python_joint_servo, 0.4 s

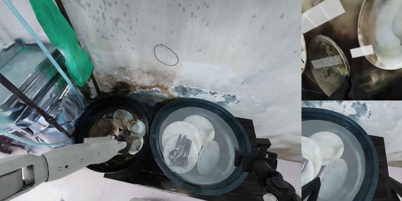R joints 35 -42 5 132 -43 -34 -36, 391 -305 1099, 78 -10 -62, 1 -99 17, 89. L joints 24 48 -74 -83 86 36 -39, 416 287 783, 16 10 -98, -20 -97 -14, 4. Torso joints -62. Base. Head 8 55. Camera 151 67 1723, 57 8 -82, 14 -99 0
right.servo_j([0.616, -0.736, 0.081, 2.304, -0.754, -0.601, -0.634])
right.gripper.move(0.089)
left.servo_j([0.421, 0.840, -1.296, -1.453, 1.505, 0.624, -0.672])
left.gripper.move(0.004)
torso.move(-0.062)
base.move(0.000, 0.000, 0.000)
head.move(0.142, 0.965)

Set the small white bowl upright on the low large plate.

left.servo_j([0.424, 0.844, -1.296, -1.443, 1.500, 0.619, -0.661])
left.gripper.move(0.000)
